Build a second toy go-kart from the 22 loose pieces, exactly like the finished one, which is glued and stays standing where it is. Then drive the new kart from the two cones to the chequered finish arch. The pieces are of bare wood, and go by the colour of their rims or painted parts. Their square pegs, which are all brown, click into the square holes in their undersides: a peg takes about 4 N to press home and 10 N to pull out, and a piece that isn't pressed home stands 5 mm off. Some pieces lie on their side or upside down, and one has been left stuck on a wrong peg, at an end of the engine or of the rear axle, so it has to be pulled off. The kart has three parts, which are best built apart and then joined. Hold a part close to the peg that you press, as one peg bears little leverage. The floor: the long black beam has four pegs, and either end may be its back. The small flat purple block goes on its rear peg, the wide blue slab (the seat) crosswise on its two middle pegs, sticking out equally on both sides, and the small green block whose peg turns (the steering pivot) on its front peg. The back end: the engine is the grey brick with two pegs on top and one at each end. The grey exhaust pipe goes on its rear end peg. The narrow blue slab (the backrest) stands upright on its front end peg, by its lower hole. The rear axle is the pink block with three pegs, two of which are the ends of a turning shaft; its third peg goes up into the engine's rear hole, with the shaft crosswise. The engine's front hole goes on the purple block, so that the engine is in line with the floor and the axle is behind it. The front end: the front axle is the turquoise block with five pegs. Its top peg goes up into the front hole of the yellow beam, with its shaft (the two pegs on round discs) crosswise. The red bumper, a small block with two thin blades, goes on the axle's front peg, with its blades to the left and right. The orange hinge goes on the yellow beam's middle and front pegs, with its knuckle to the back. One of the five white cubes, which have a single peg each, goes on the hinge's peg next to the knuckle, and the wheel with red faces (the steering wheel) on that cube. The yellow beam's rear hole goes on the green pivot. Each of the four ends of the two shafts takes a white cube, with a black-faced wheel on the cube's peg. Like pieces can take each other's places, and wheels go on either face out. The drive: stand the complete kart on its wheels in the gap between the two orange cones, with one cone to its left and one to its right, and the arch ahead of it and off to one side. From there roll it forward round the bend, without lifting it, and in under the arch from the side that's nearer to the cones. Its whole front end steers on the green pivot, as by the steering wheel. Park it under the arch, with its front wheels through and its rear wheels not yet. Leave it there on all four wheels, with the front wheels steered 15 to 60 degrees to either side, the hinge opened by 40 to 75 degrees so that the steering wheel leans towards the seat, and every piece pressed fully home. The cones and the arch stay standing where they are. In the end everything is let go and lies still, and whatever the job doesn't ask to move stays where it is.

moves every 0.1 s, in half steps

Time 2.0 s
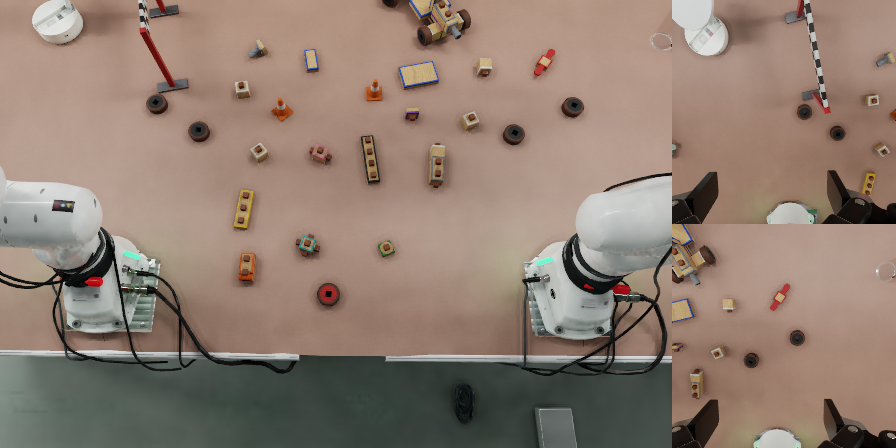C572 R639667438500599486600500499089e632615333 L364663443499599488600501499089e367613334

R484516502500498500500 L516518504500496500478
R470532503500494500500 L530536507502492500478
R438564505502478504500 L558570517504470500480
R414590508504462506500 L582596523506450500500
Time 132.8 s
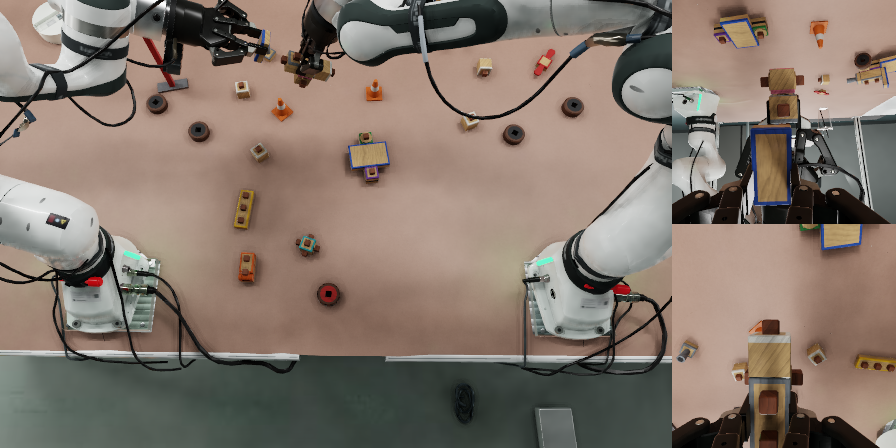C572 R479721409461592499501500400032e602627348 L465698407592540501500497600031e368612310

L512494514
L506496510
L500498504
R496498500
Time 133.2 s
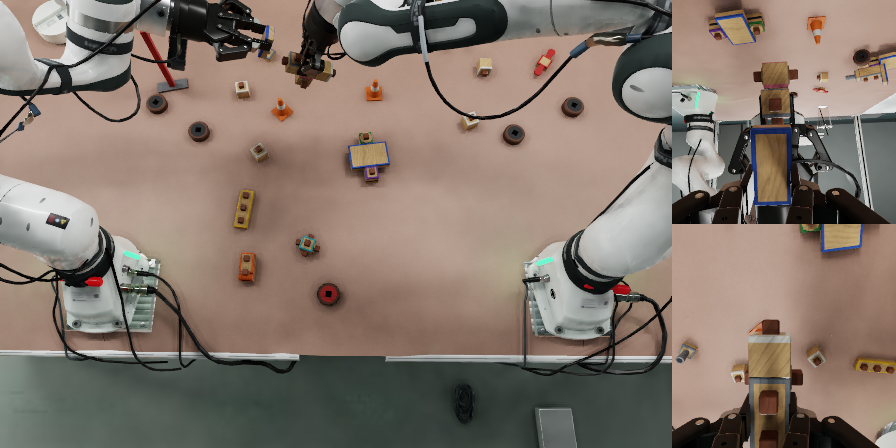C572 R479721409461592499502500400032e602627348 L467698409592539501501497600031e369612312

R496498500 L496500498
L496498498
L496498498
L496498498
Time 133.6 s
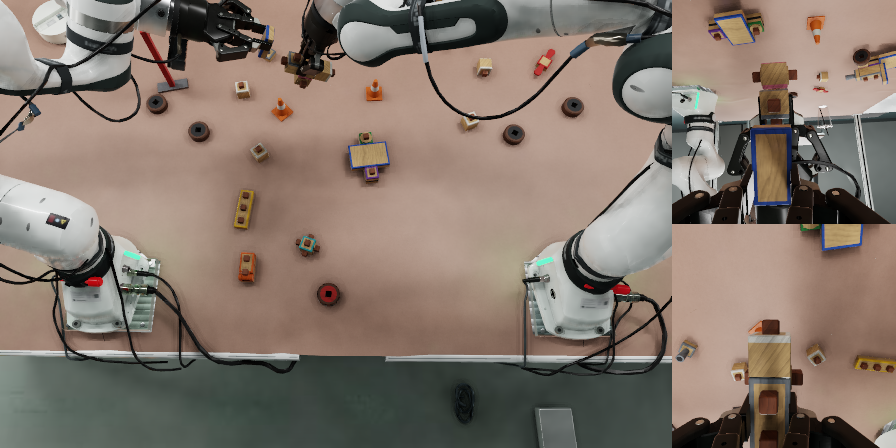C572 R478721409461592499502500400032e602627348 L467698409592539501501496600031e369612312

L496498498
L496498498
L496498498
L496498498
L496498498
L496498498
L496498496
L496498496
L496498496
L488508496508504500490
L478518496518508500490
L472524495538516501490
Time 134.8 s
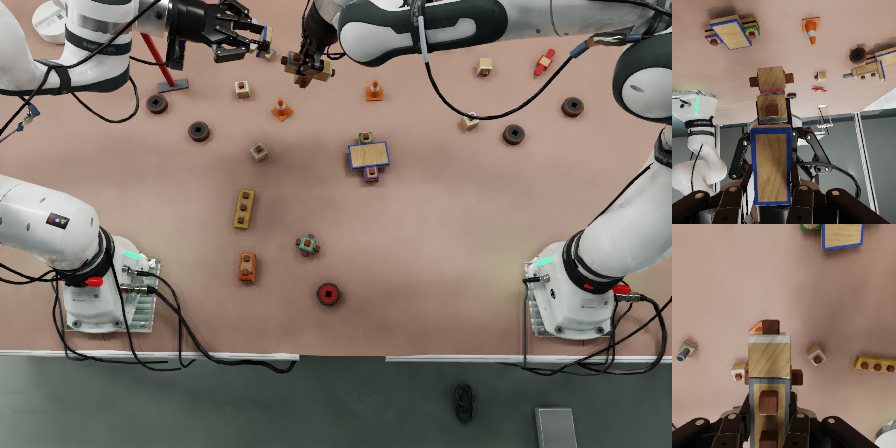C572 R478721409461592500502500400032e602627348 L465699409592539501503490599031e369612312

L470526495554524501490
L474524492566530501490
L478520492572534501490
L482518492576536501490
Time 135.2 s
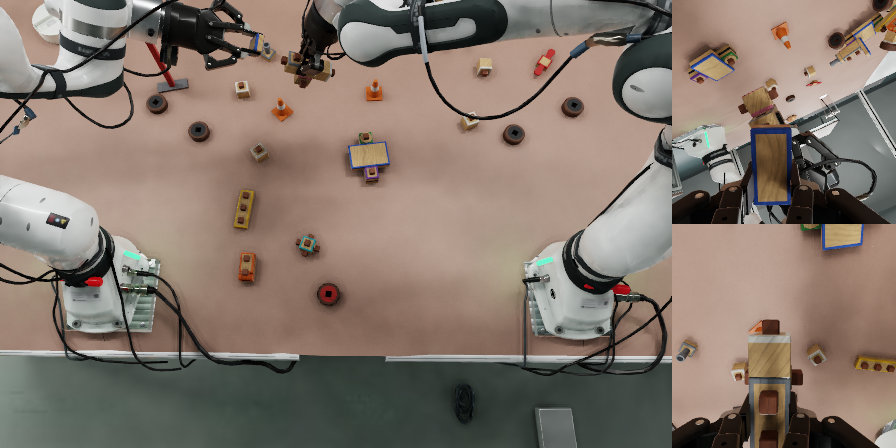C572 R478721409461592500502500400032e602627348 L461703409592540502517456588031e368612312

L486516494578538501490
L488514492578538501490
L490514492578538499490
L490514492578538499490
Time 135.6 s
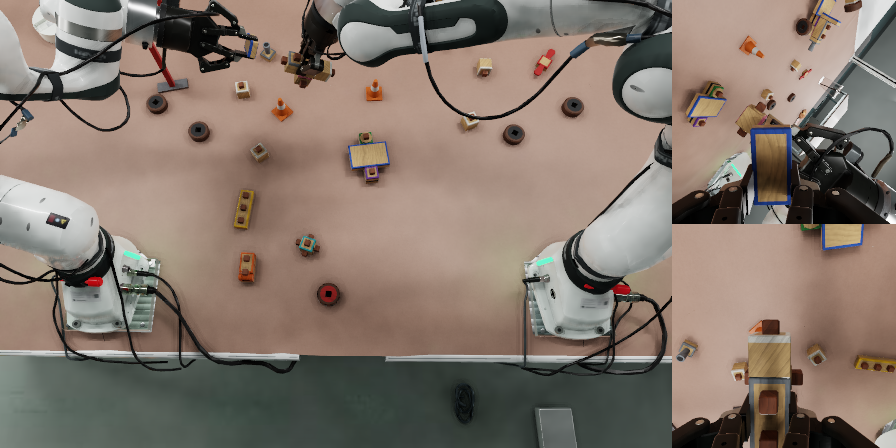C572 R478721409461592500502500400032e602627348 L458705409592540503531424557031e368612313

L492516492578538499490
L494516492578538499490
L496516494578538499490e508500512
L496516494578538499490e510500514
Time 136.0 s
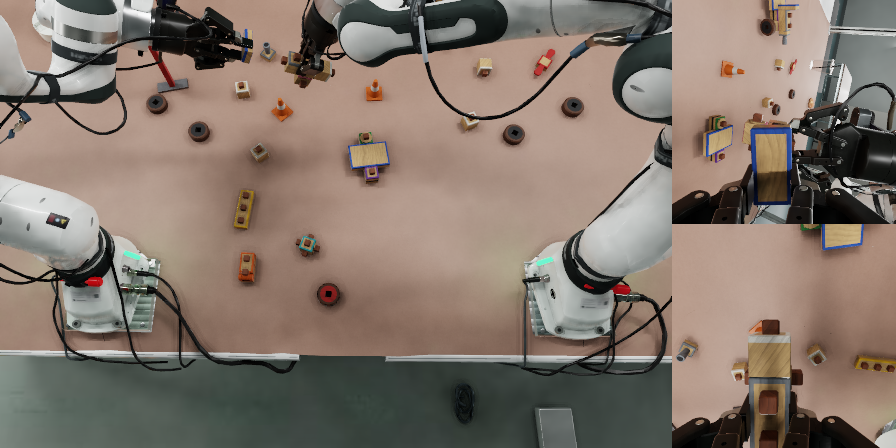C572 R478721409461592500502500400032e602627348 L455707409592539502539409513031e368612313

L494518496578538501490
L494520496576538501490
L494520496576538501490
L496520496576538501490
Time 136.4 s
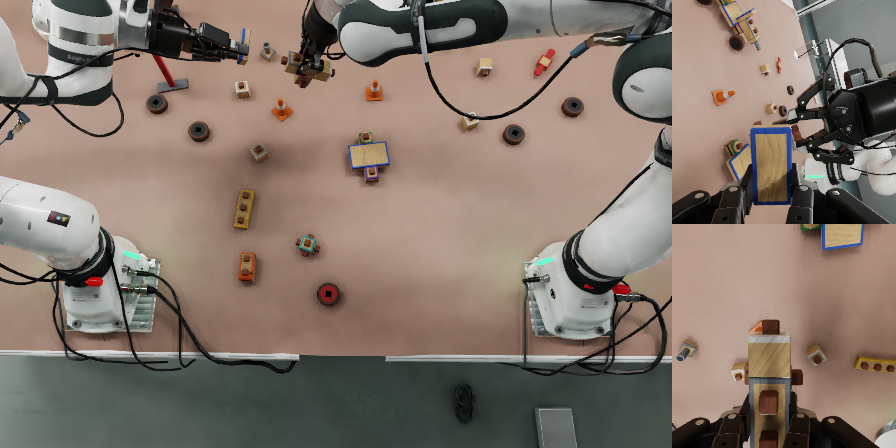C572 R478721409461592500502500400032e602627348 L453709408592540502538414467031e368612313

L494522498578538501490
L494522498578538499490
L494524500576538499490
L492524502576538499490
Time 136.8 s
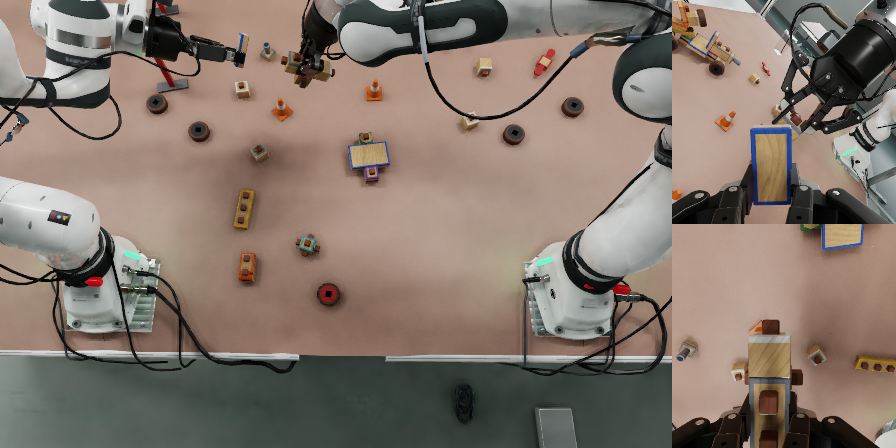C572 R478721409461592500502500400032e602627348 L451711408592540502529438427031e368612313

L490526502576538499490
L490528502574538499490
L490530500572536499490
L498534500564534499490
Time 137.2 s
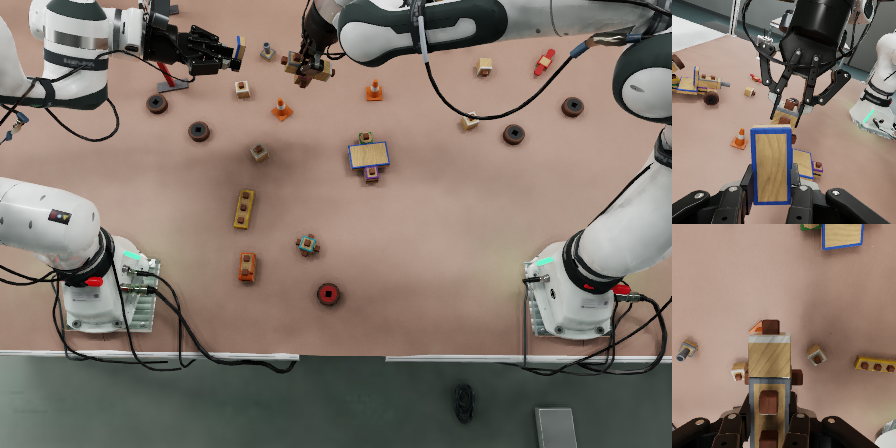C572 R478721409461592500502500400032e602627348 L449714408592540503514474405031e368612315

L508534500558530499490
L526534502542524499490
L542532501532520497490
L550530501516514498490
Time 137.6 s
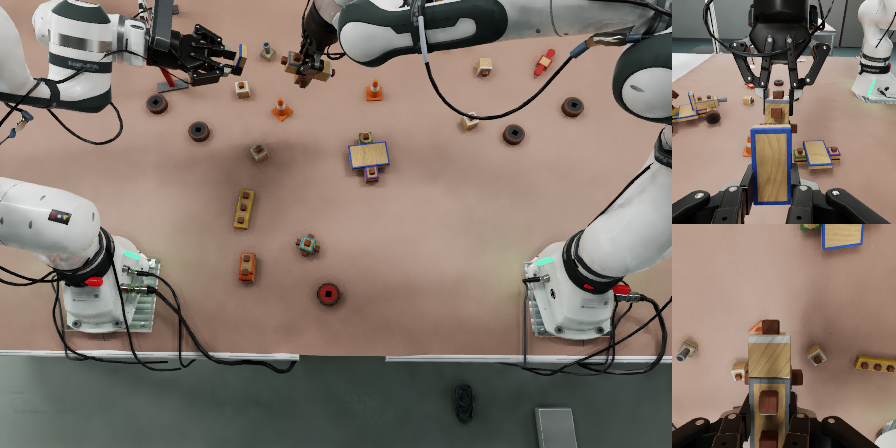C572 R478721409461592500502500400032e602627348 L450717408592539503504498400031e369612319

L552526501508510498490
L540522507502506500490
L528518509
L520516512
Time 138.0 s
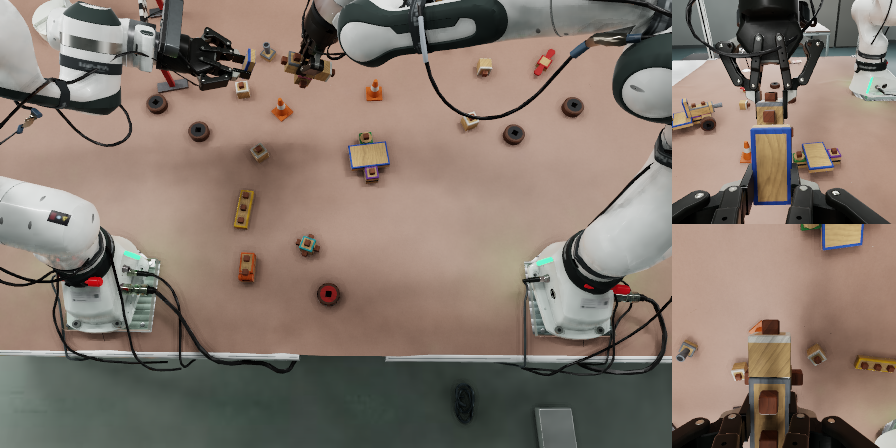C572 R478721409461592500502500400032e602627348 L453719407592538502502501400031e370612321

L518514510
L518514510
L518514510
L516512508
L512510506
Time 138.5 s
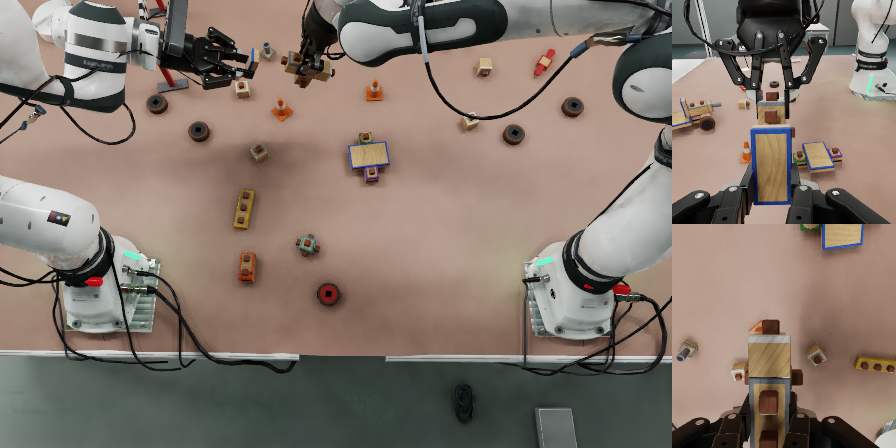C572 R478721409461592500502500400032e602627348 L455720408592539501501500400031e371612323

L506506504
hold
hold
L496496498
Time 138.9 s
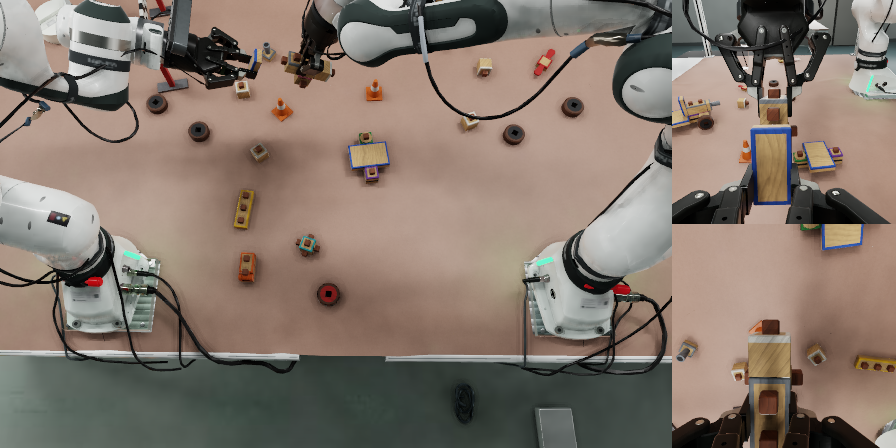C572 R478721409461592500502500400032e602627348 L456721409592539500500500400031e371612325

L496496498
L496496498
L496496498
L496496498
L496496498
L496496498
L496496496
L496496496
L496496496
L496496496
L496496496
L496496496
L496498496
L496500496
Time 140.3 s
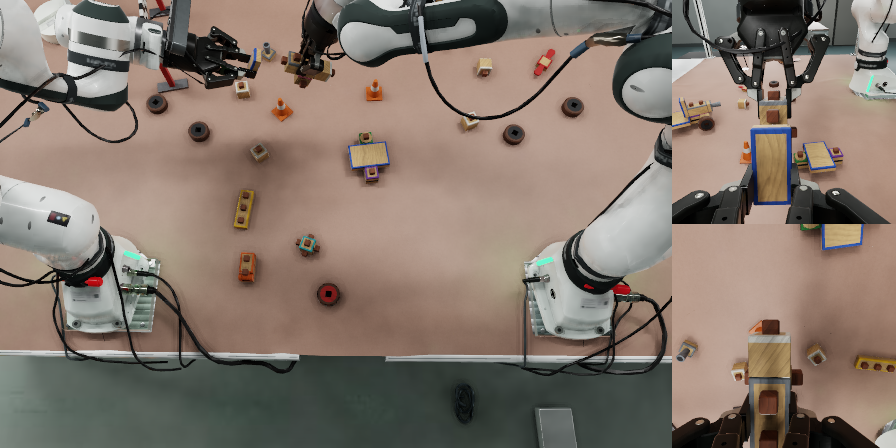C572 R478721409461592500502500400032e602627348 L456720408592539500500500400031e371612325

hold
hold
hold
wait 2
L484492502
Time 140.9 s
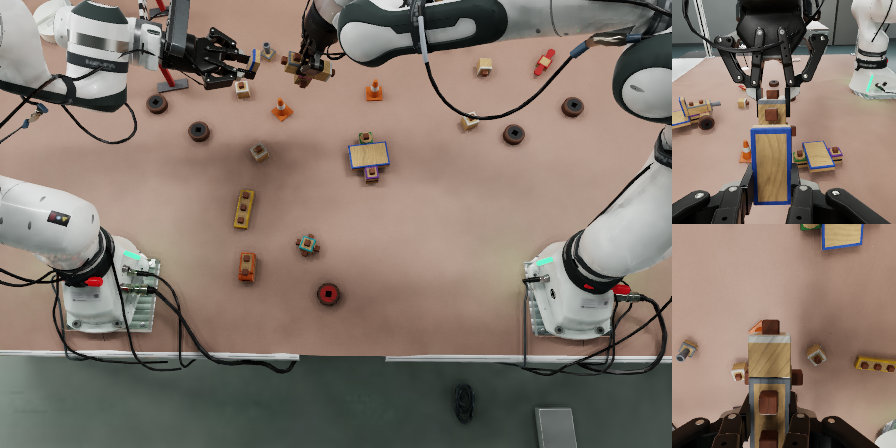C572 R478721409461592500502500400032e602627348 L455720408592539501501500400031e371612324

L466484501
L468484499
L468484493
L474484488
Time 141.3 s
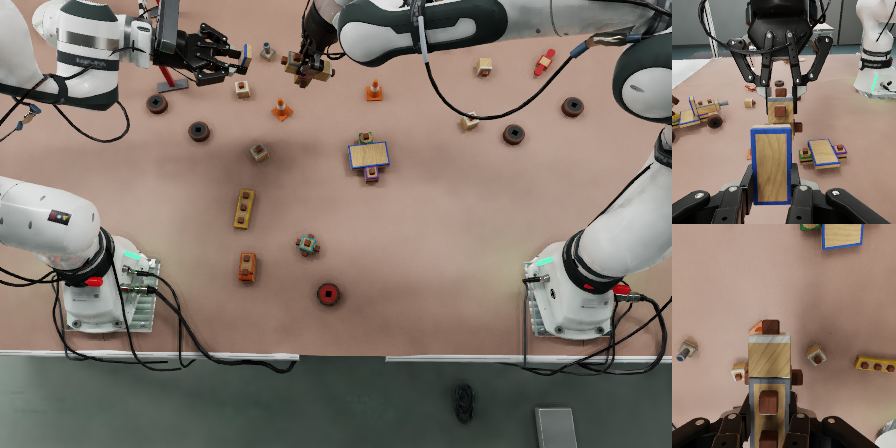C572 R478721409461592500502500400032e602627348 L451719410592539503503502400031e370612322

L494494486496504498490
L510500488494504498490
L520506488494504500490
L526508490494504500490
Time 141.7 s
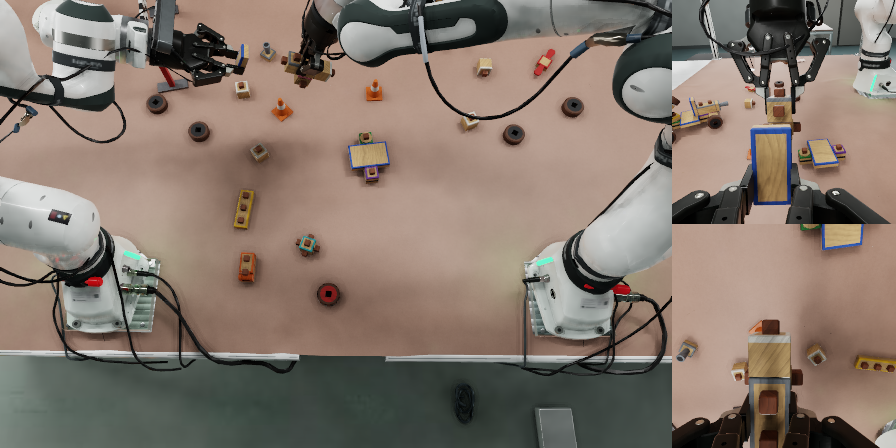C572 R478721409461592500502500400032e602627348 L450718409592538503502502400031e370612321

L530510491494504500490
L528510493494504500490
L528512497
L530514501
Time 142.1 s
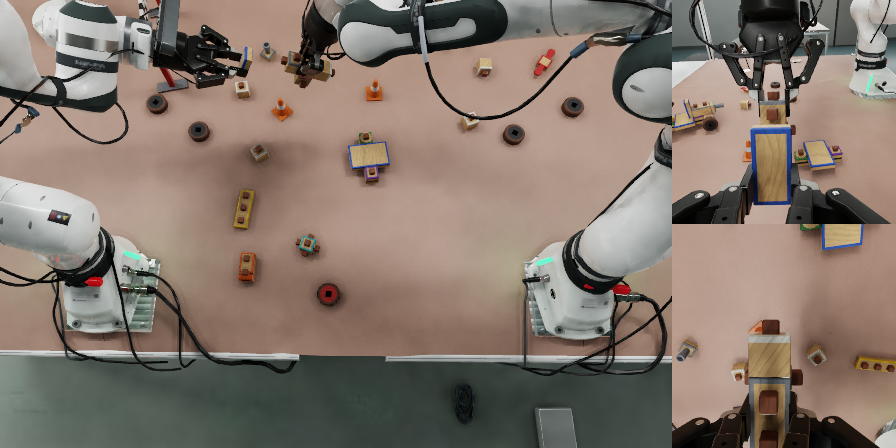C572 R478721409461592500502500400032e602627348 L452718408592538501501502400031e370612321

L532516503
L528518505
L524518506
L520518508
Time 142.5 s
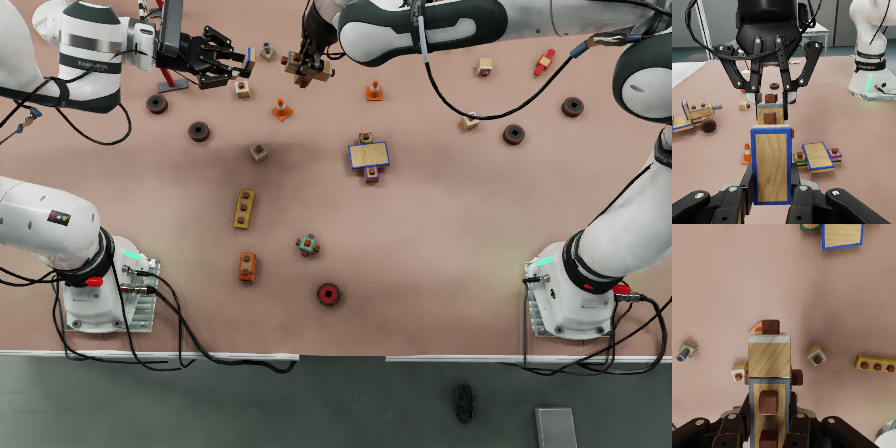C572 R478721409461592500502500400032e602627348 L453718407593538501501502400031e370612321

L518518508
L518518510
L518518510
L516516510
L514510510
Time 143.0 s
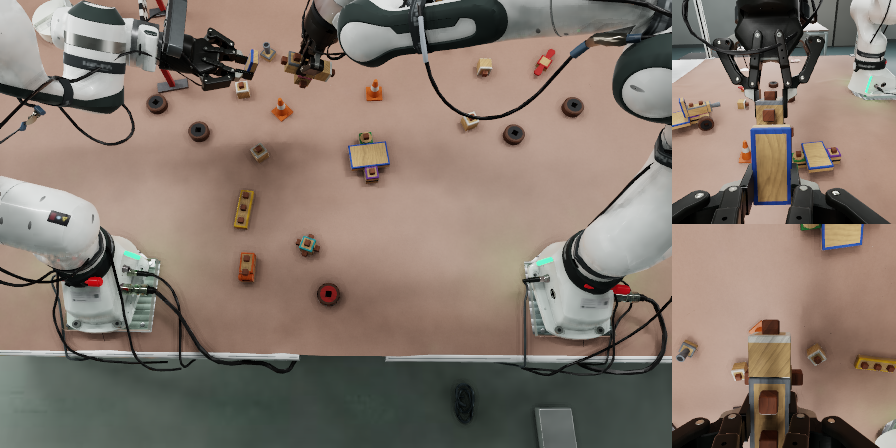C572 R478721409461592500502500400032e602627348 L455720407592538500500500400031e371612323

L508504508
L504500506
hold
L498496498
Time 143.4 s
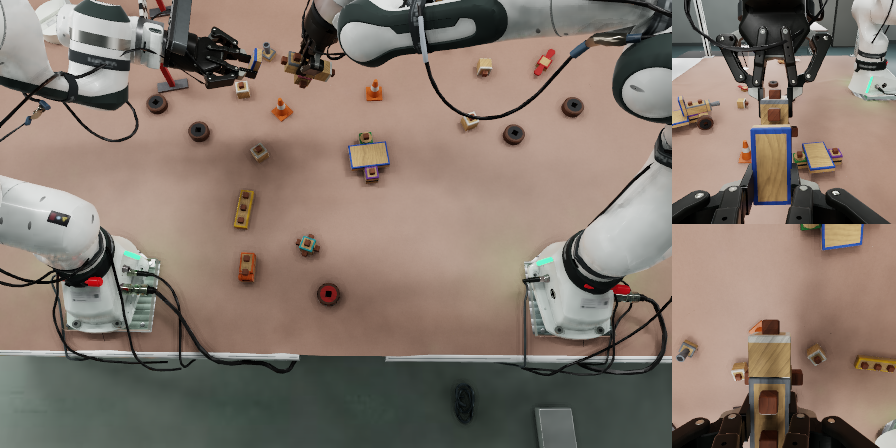C572 R478721409461592500502500400032e602627348 L456721409592538500500499400031e371612326

L496496496
L496496496
L496496496
L496496496
L496496496
L496496496
L496496496
L496496496
L496496496
L496496496
L496496496
L496498496
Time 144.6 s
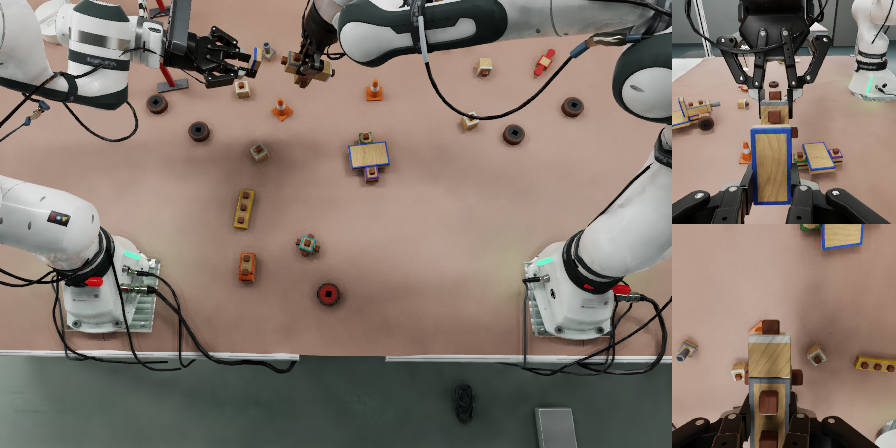C572 R478721409461592500502500400032e602627348 L456720409592538500500499400031e371612325

L498500496
hold
hold
hold
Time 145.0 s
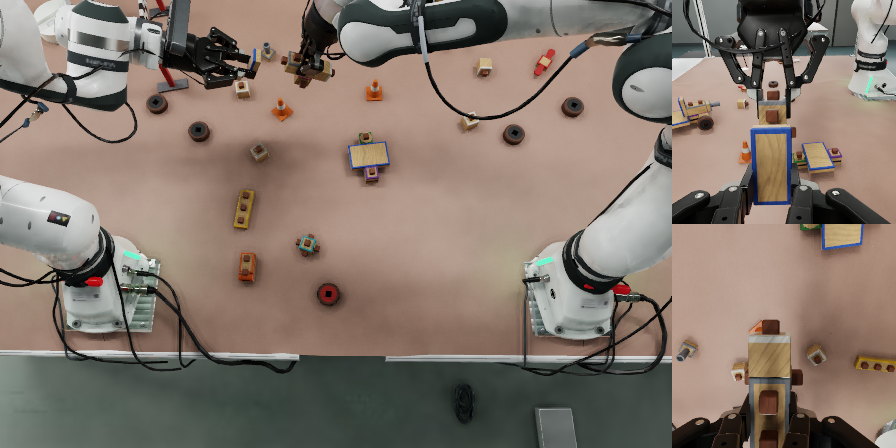C572 R478721409461592500502500400032e602627348 L456720408592538500500499400031e371612324

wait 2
L510488502
L520474504
L530462503
L540454505
L544450507502500498490
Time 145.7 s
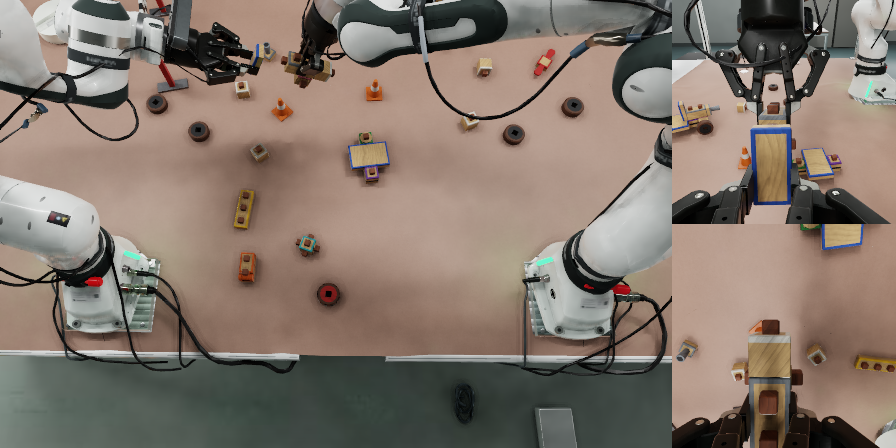C572 R478721409461592500502500400032e602627348 L458716408592538500500499400031e371612322

L546452507
L544470507
L544488507
L540502507
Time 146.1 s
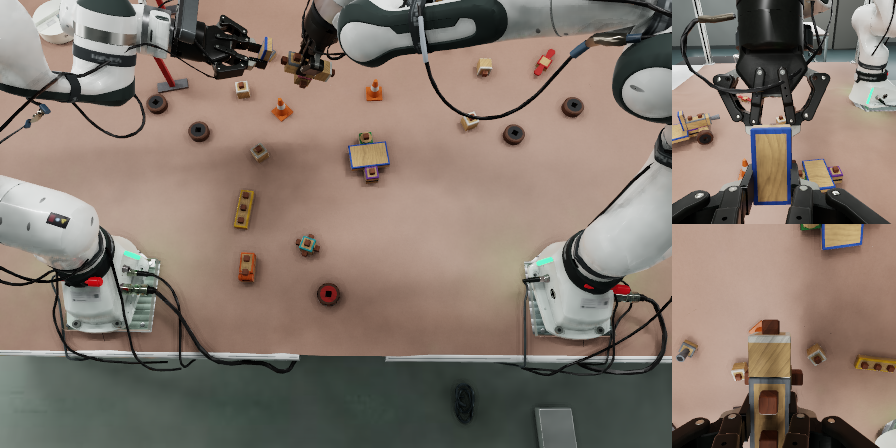C572 R478721409461592500502500400032e602627348 L463711408593538500501500400031e371612319

L536508509
L532508511
L528510513
L526510516
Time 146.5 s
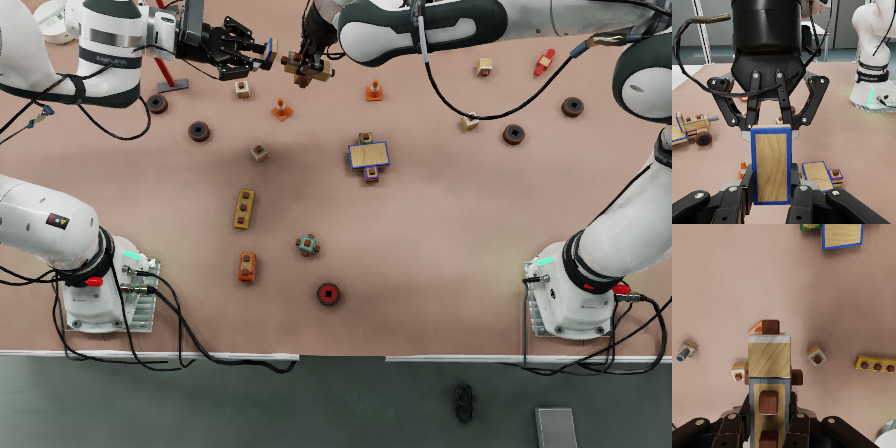C572 R478721409461592500502500400032e602627348 L465711407592538501501500400031e371612319

L524510516
L524512516
L524512516
L524512516
L524512518
L524512518
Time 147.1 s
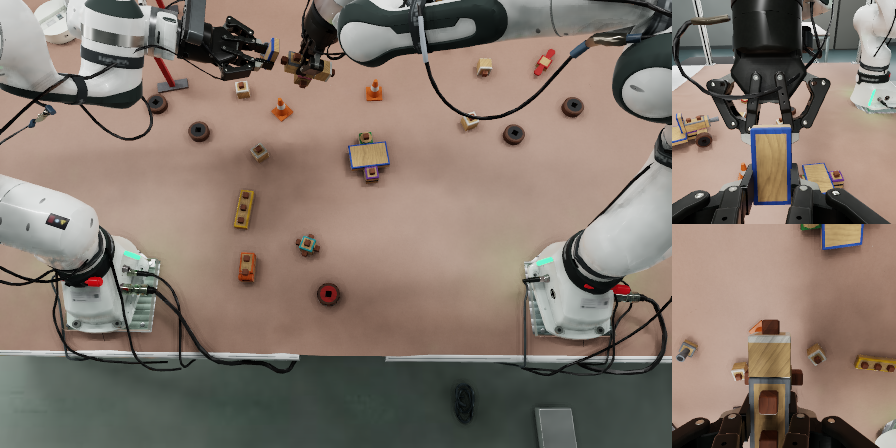C572 R478721409461592500502500400032e602627348 L467711407593538501501500400031e372612320

L520514516
L516516512
L508514508
L504508504
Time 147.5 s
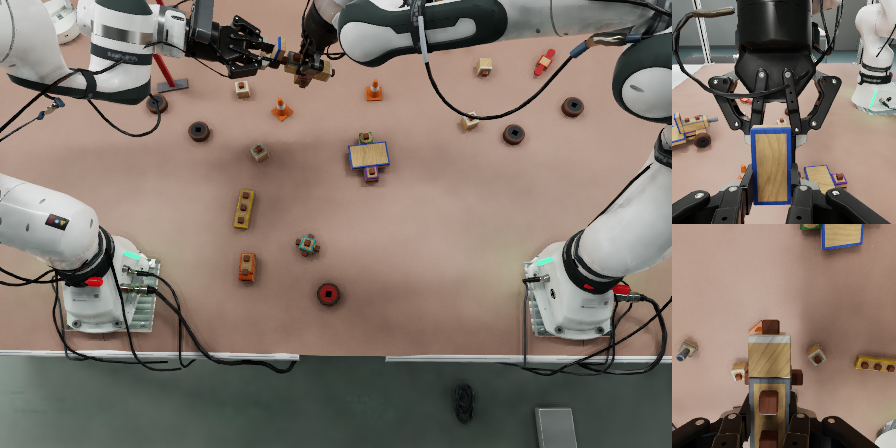C572 R478721409461592500502500400032e602627348 L469713409593538500501499400031e373612324

hold
L498496496
L498494496
L498494494
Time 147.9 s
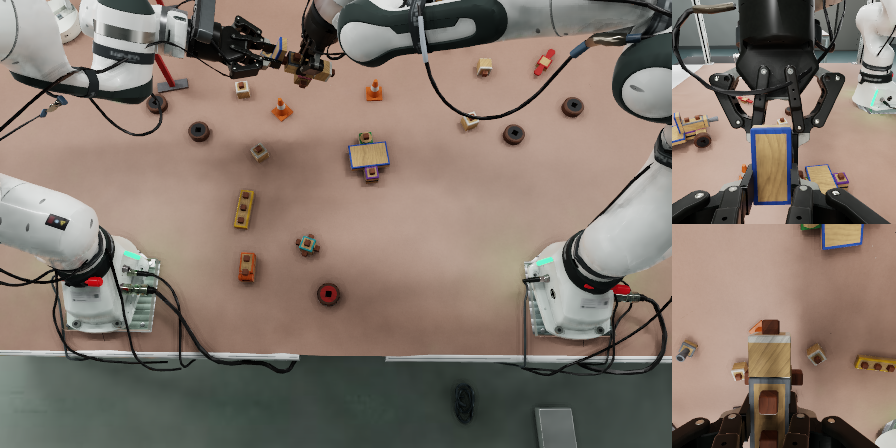C572 R478721409461592500502500400032e602627348 L470714410593537500500499400031e373612325

L498494494
L498494494
L498494494
L498494494
L500494494
L500494494
L500496494
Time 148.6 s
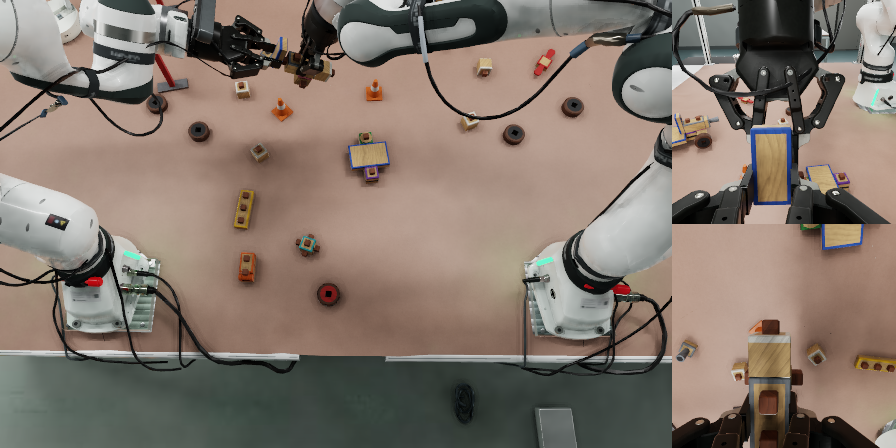C572 R478721409461592500502500400032e602627348 L470714410593537500501500400031e373612325

L500496494
L500500494
L500502494
L500502496
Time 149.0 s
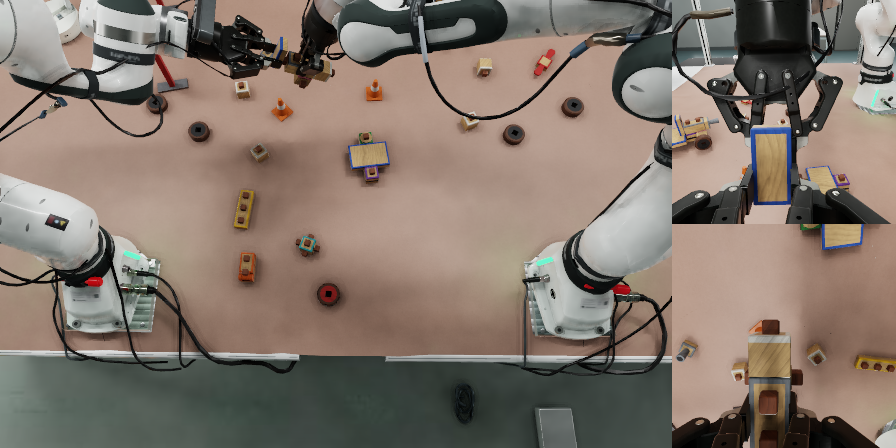C572 R478721409461592500502500400032e602627348 L470713409593537501501500400031e373612324

hold
L500504500
L502504500
L502504502
L504502502
L504502502
L506504502
L508504502
L508504502
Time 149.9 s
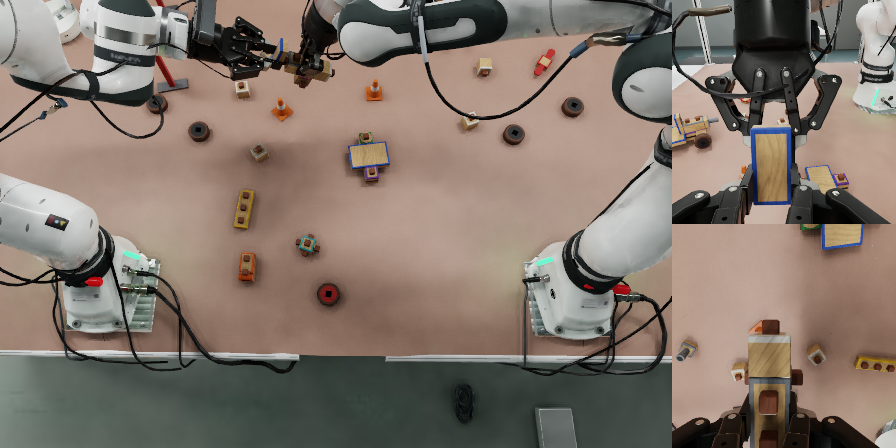C572 R478721409461592500502500400032e602627348 L470714409593538501501500400031e373612324

L508502502
L508502502
L508502502
L506502502
L506502504
L506502504
L506502504
L506502504
L506502504
L506502504
L504502504
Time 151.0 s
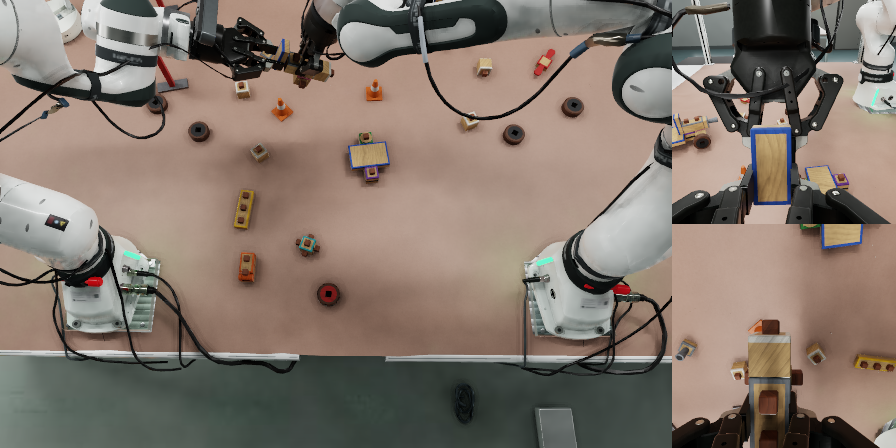C572 R478721408461592499502500400032e602627348 L471714409593538501501500400031e373612325

hold
hold
hold
R496496498 L504500498
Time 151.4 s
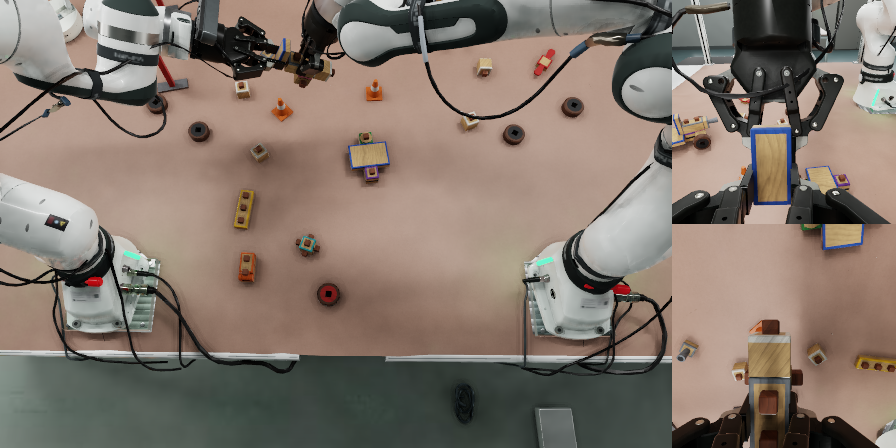C572 R478721409461592500502500400032e602627348 L471714409593538501501500400031e374612325

R490494496 L508502496
R484490496500498502490 L512504494
R480486494 L518506492498502500490
R480486494 L516506492
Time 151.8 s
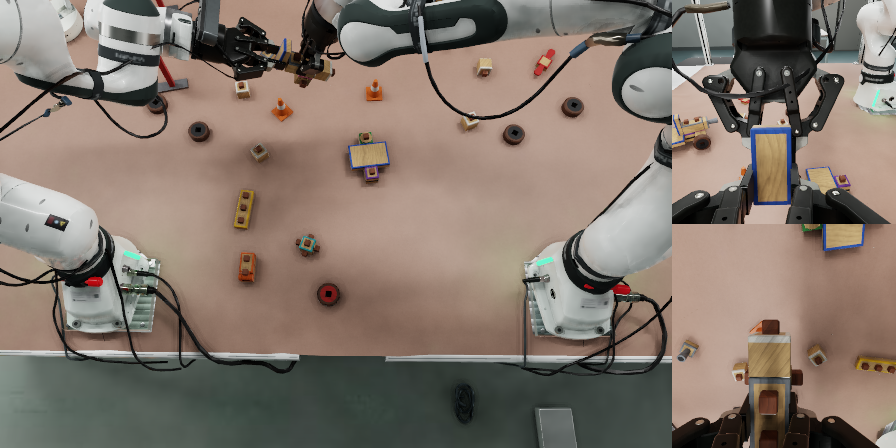C572 R479721409461592500502501400032e602627348 L472714409593537501501500400031e374612326

R474482494500500506490 L520506490
R470480493500500506490 L520506490
R468478493500500506490 L520508488
R466476493500500508490 L522508488
R466476493500500508490 L522508488
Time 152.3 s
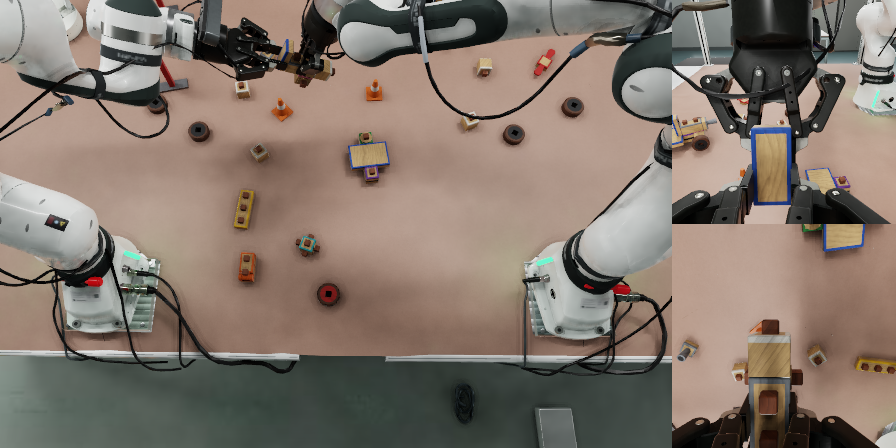C572 R479721409461592500502501400032e602627348 L473715409593537500501499400031e374612326

R466476493500500508490 L522506488
R464476493500500508490 L522506488
R464476493500500508490 L520506488
R464476493500500508490 L520506488
R464476493500500508490 L520506488
R464476493500500508490 L520506488
R464476493500500508490 L520506488
R474482494500500506490 L516504492
R482488496 L510504494
R482490496 L510504494
R488494496500500502490 L506502496
R494498498 L502502498500500502490
R498502498 L500500500
R500502498498500500490
R504506500 L496500502
R510510500 L494498504500498502490
R510510500 L492498504
R512512500498500498490 L490498504
R514514500 L490498506
R514514500 L490498504
R514514500 L490498504
R514514500 L490496504
R514514500 L490496504
R514514500 L490496504
R514514500 L490496504
R514512500 L490496504
R514512500 L490496504
R514512500 L490496504
R514512500 L490496504
R506506498 L494498502
R498498496498500500490 L500498498
R514504492504492500490 L500498498500500502514
R530508485508482500490 L500498498500500502514
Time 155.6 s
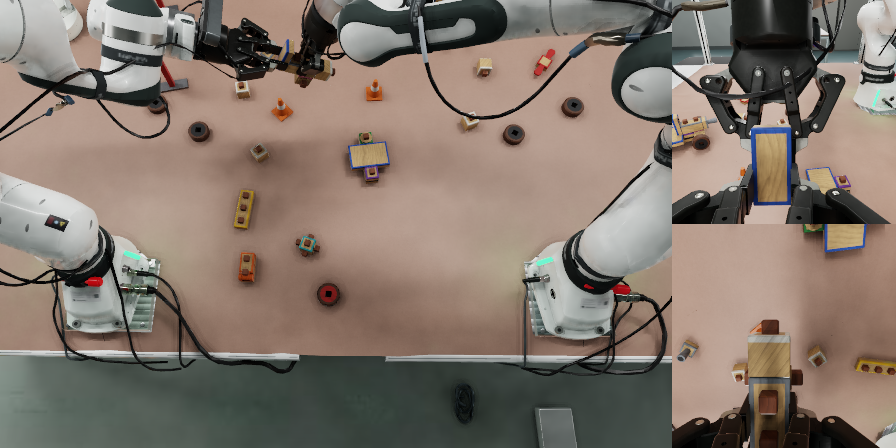C572 R479722409461592500504502400032e602627348 L473715409593537501501500400034e374612327

R544514479518462500490 L498498500500500500514
R554514475526444500490 L498498500500500500508
R547502471534430501490 L484494498
R541492469538422503490 L472490499
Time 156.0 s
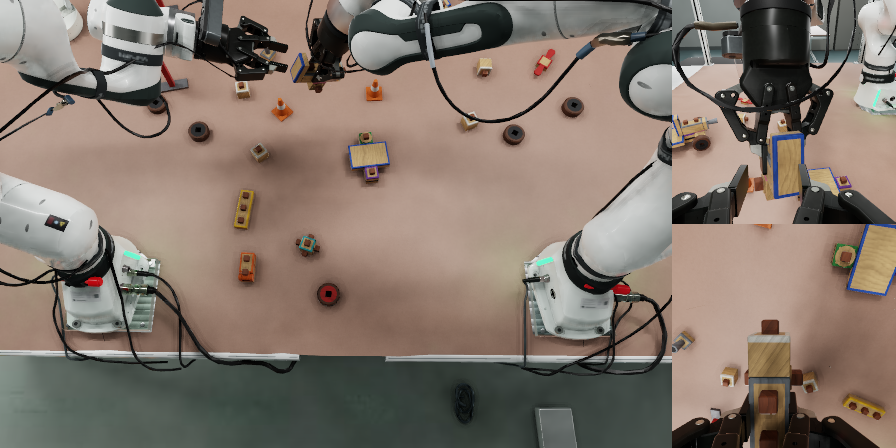C572 R486728408463593500532513406032e605626348 L473715410593537501501500400045e374612326

R537488471538420501490 L454484499
R534490475540418501490 L440478497
R528496483540418501490 L430478497498506502519
R524500490540416501490 L426480497498508502519
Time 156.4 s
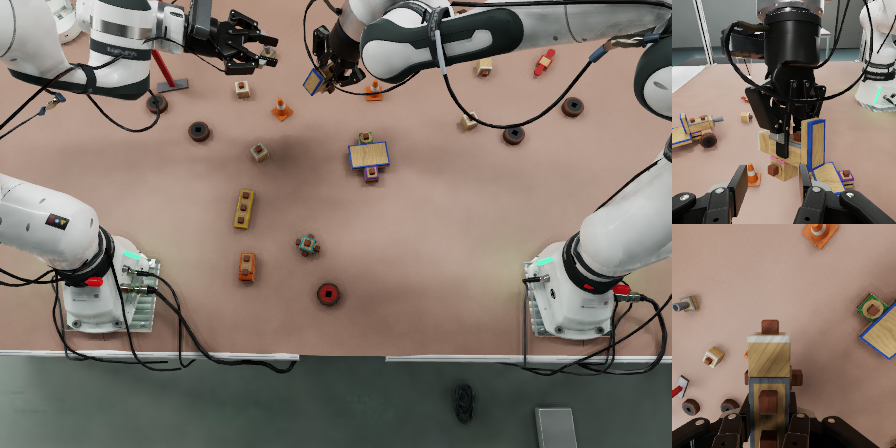C572 R491730407463593502568529433032e608624346 L467713412593538500500501400053e373612326

R516504498540416499490 L434494509498514502517
R508506506542416499490 L442508521496518504500
R498506512544416497490 L453526539496524504500
R486508516542416497490 L463542561496528502500
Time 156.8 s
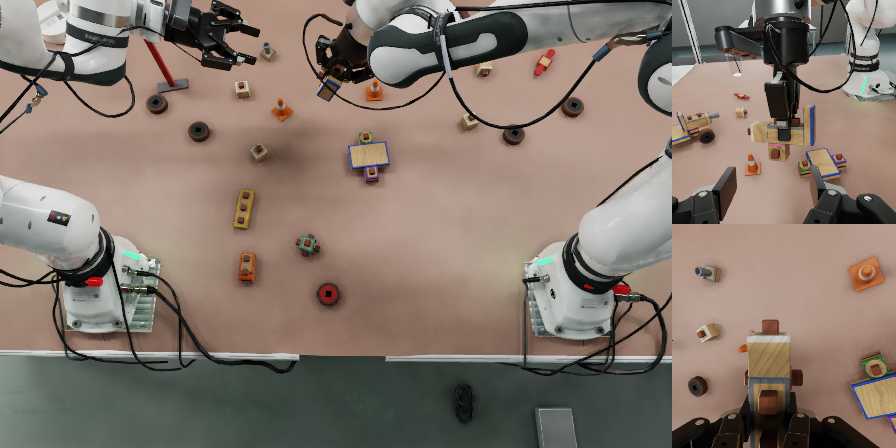C572 R495733409464593505590536475032e609624348 L458713415591540493492503400064e372613329

R476510518542416497490 L471556573494530502500
R468508523540414497490 L473564580494532500500
R460506527538414497490 L477566576496532498500
R455500531538414497490 L479562570496530498500
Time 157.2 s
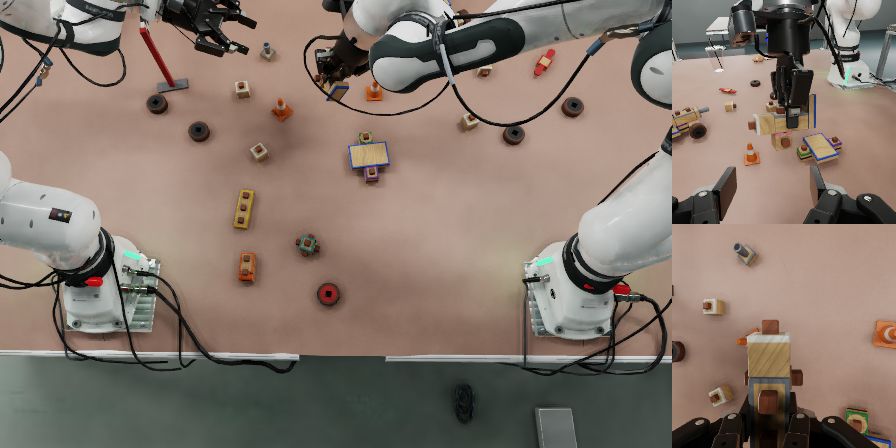C572 R494737412465593508592532523032e608626352 L454719426589540480478501402064e374617346

R451498531538414497490 L483554558498526498500
R449496531538414497490 L487546548498522498500
R449494529536414497490 L501538530500516498500
R449494529536414495490 L508532514500514498500
